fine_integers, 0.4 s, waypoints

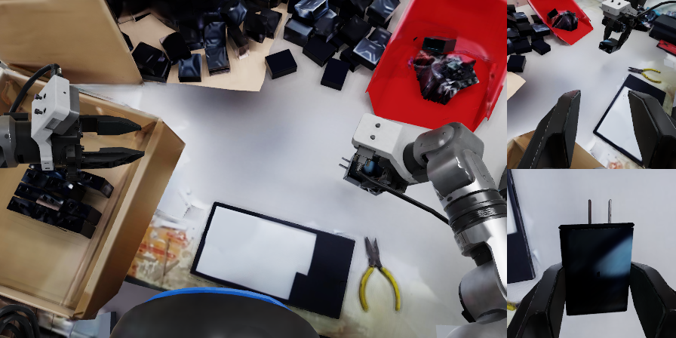R 322 -184 92, 10 40 -91, 91 -41 -8, 43. L 299 150 247, 20 -92 -33, -94 -27 19, 36. Camera 91 -8 753, 33 1 -94, 4 -100 0
32217,-18387,9228,-23761,-15154,-4337,4250,29932,15045,24705,17247,-11260,10355,3605

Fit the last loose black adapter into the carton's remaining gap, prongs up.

30703,-5910,18934,-18024,-16850,-6549,0,28743,10035,28051,14032,-12124,11770,3582
